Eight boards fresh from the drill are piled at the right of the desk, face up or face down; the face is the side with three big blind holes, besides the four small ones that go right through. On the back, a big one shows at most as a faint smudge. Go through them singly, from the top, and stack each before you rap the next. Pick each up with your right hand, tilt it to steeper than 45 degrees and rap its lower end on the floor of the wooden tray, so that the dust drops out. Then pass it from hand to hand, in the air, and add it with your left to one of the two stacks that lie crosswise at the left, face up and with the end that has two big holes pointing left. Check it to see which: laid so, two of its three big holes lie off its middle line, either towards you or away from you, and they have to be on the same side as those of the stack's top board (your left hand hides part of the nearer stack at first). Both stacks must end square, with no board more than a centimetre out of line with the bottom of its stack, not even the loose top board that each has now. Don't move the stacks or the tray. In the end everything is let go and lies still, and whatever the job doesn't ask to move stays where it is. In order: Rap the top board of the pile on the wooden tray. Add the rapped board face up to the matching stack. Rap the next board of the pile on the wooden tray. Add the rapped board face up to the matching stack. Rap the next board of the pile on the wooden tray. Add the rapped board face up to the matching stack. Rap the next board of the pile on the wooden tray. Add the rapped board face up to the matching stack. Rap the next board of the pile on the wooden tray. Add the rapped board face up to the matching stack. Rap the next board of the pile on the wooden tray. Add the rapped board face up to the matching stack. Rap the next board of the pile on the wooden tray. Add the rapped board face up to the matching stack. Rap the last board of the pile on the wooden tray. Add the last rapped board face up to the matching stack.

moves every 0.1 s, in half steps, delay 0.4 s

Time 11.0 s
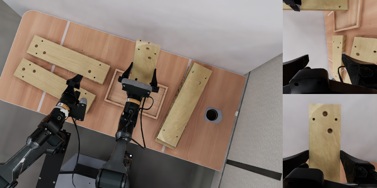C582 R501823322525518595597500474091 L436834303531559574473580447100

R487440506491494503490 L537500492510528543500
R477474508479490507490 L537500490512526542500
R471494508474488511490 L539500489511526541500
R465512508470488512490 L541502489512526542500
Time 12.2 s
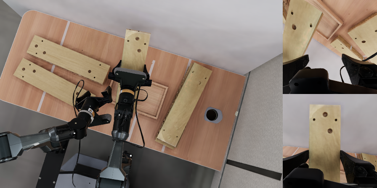C582 R488818322510553584599505485091 L455838297521568571410542486100

R468538500487500498490 L520496502513512525500
R470534499489500497490 L518496504511510522500
R472534499491500497490 L516496505511510522500
R474534498491500499490 L514496504510510518500
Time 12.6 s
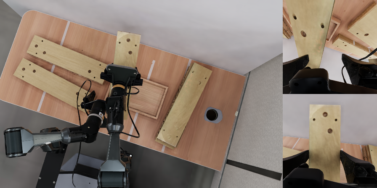C582 R480828321508568572599504485091 L461839296516566573402522501100

R478530497491500499490 L512494504509508516500
R482528496491498499490 L511494507508506512500
R485528494493498498490 L509494508508504510500
R485526494493498498490 L506496506508504510500
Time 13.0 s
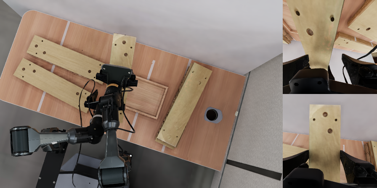C582 R475832320510573568599502484091 L464840296513564575401511508100

R485526494493498498490 L506496506508504510500
R485526494493498498490 L506496506508504510500
R488522496 L506494506505502509500
R493520498 L504494505504502505500
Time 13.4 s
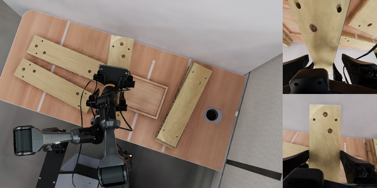C582 R473835319510575565599501483091 L465840297512563577401505511100

R496516499 L501492504
R496514501 L499494503
R497512503 L499494503
R497512503 L499494503
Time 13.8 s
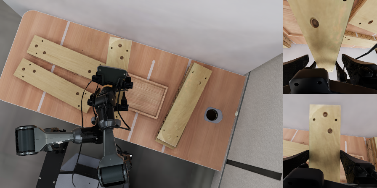C582 R471837318511576564599500483091 L466840298511562577401502513100

R496510501 L501494502
R496506501 L501496502
R497502503
R497500505
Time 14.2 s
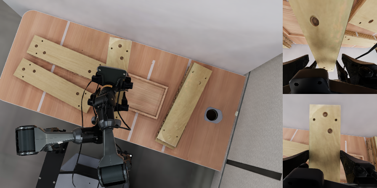C582 R471837317511577563599500483091 L466840298511562577401501513100

R499498504
hold
hold
hold
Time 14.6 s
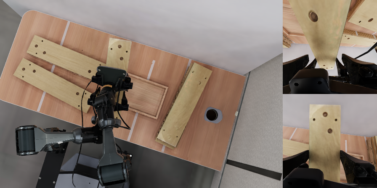C582 R471839317511578562599499484091 L466839298511562578401501513100

L501506502
L501510504503500501500
L502514506
L502518506
L500522506
L497520505
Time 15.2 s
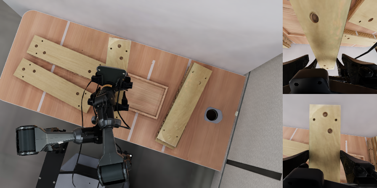C582 R471839318511577563599499484091 L467840298511561578401500514100

L497522505
L496524506
L496522506
L496524506
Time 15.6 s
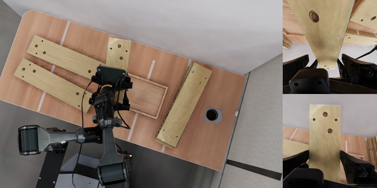C582 R471839318511577563599499484091 L467841299510560579401499514100

L496524508
L496522506
L495518504
L494514502
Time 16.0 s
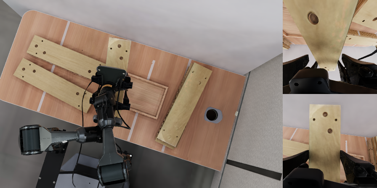C582 R471839318511577563599499484091 L468843300511560579401499514100

L494512502
L494512500
L494510500
L496508499
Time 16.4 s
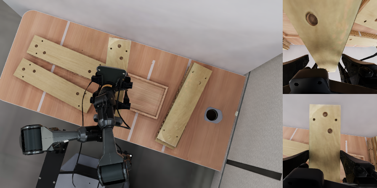C582 R471839318511577563599499484091 L468844301511560579401499514100

L498504501
hold
hold
hold
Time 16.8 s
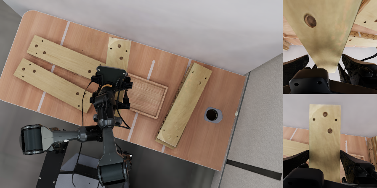C582 R471839318511577563599499484091 L467845301511560579401499514100

L498502501498500501460
L500502500498500501460
L500502500500500500460
L500502500500500500460
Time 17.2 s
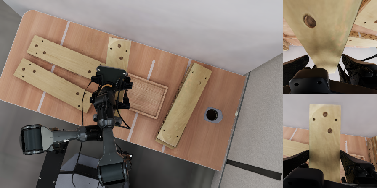C582 R471839318511577563599499484091 L467846301511561579401499514100

R499500498500500500514 L499502498500500500460
R500498500500500500509 L499500498
R499496498500500500508
R500496494 L500496500
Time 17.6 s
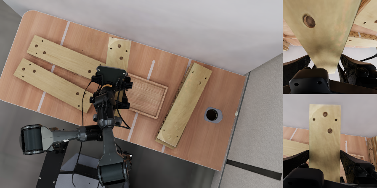C582 R471839318511577563599499484091 L467846301511561579401499514091

R500488487 L501492502
R500480481 L501492502
R516486478494504500500 L485498505497490499490
R534496476487508500500 L467504509494480496490
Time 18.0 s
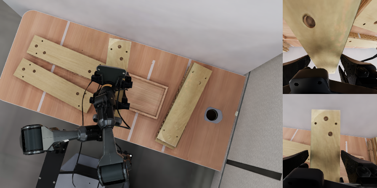C582 R471838318510576564599500484098 L467847300510561578401499514091

R556510477481512500500 L447510511490468495490
R577516479478516499500 L430514512487458494490
R587526477477514499500 L422516511487456494490
R589534477475514502500 L416516509487456494490
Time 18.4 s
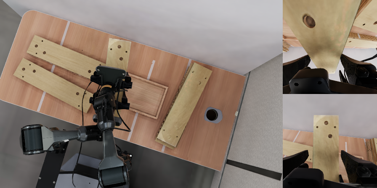C582 R471834317510576565599501484098 L466847300509562578401499513091

R569536479477510501500 L434512505490466495490
R566540478477510501500 L439510506490468495490
R572542476476508504500 L437508506490466495490
R574542476476508504500 L437508506491468497490
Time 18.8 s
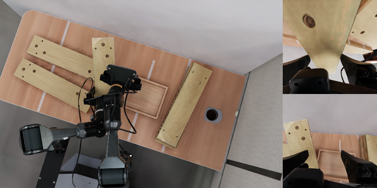C582 R483833316514580559597500476098 L457850302495567574400502492091

R575544473476508504500 L432506506491468497490
R575546471478508505500 L432506506491468497490
R578548468478508505500 L432506506491468497490
R579548465479506507500 L434508503491468497490
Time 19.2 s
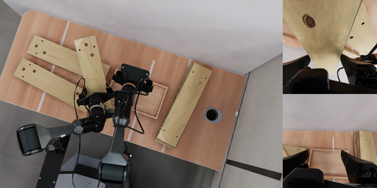C582 R495837314516584551596499470098 L447852303484572568404504474091

R577548466479506507500 L434508503491468497490
R577548464479506507500 L434508503491468497490
R549540471484504508500 L453504499493478498490
R549540469484504508500 L453504499493480498490
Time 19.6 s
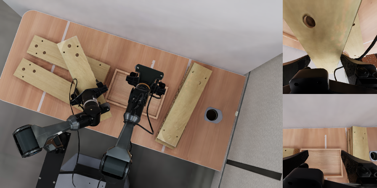C582 R508841311518588544594498466098 L437854305474576560410505456091

R555542469484504509500 L451506497492478496490
R568548463482504510500 L441508499491472497490
R549540469486502509500 L459506497492480496490
R546540468486502509500 L461508496492480496490
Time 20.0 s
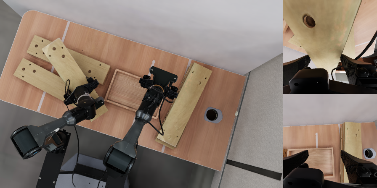C582 R520846307518591537593498462098 L428855306467579552419504442091

R552542466486504509500 L454510496492476496490
R561546461484504509500 L449512498492472494490
R558546460487504511500 L450514495492472494490
R549542463487502511500 L458516495492474494490
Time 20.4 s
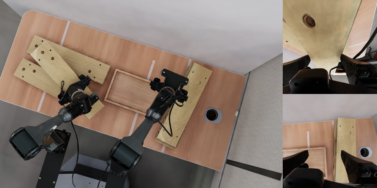C582 R530851304516593533592498460098 L420856306461581544428503431091

R537538467489502510500 L467518496492478494490
R529534472490502509500 L476516497492484494490
R513528477492502509500 L487512498494490496490
R508524480492500509500 L492512501496492495490
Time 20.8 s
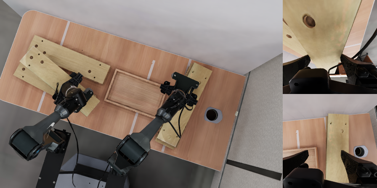C582 R541855300516595528591498458098 L411857305457583534440502420091

R506522481492500509500 L494512502496492495490
R508522480492500509500 L494514502496492495490
R506524479492502509500 L494512502496494495490
R504524480492502509500 L497512503496494495490
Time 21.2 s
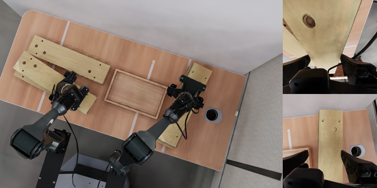C582 R547858297515595526590498456098 L407859304455585527449500414091

R504524480492500509500 L497512503496494495490
R503522482492500509500 L497512503497494497490
R499518484494500508500 L501506504
R493516485494500508500 L504504505
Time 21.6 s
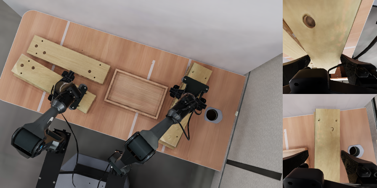C582 R550860296514596525590498456099 L405861304455586522454498411091

R489516487494500508500 L506502504
R490516489494500508500 L506500504
R490516489494500508500 L506500504
R489516487494500508500 L506500504
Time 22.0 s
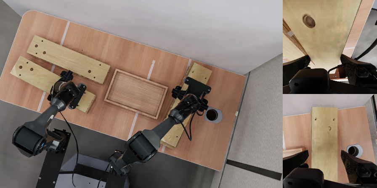C582 R552861295514596524590498455099 L403862304454587520456497410091

R490512489496500506500 L506500504
R494508494 L506500504
R494506496 L503500503
R494506496
R497504497
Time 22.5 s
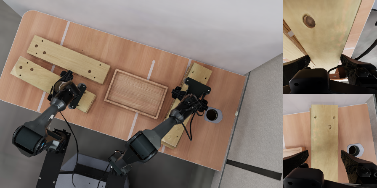C582 R551862294512597523590499455099 L404862304455587519456497410091

hold
hold
hold
R500504500 L497506499499500498490
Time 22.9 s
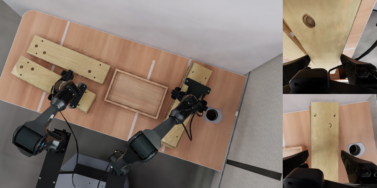C582 R550862294511597522590500455099 L404862304455587520456498410091

R501508502 L495510497
R499512503499498498500 L492516496499500496490
R501512504 L491518492
R503514508 L491520490
R503514509 L492518490
